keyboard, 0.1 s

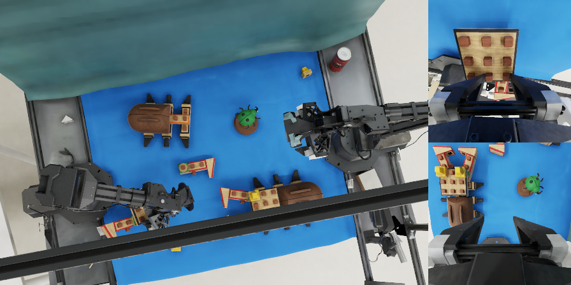R 234 1121 249, -35 94 -3, -20 -4 98, 54. L -240 1306 41, -59 80 -10, 38 16 -91, 45. Camera 1399, 0 98 21, 100 0 0

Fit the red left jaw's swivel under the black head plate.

L> a1 f1 x45
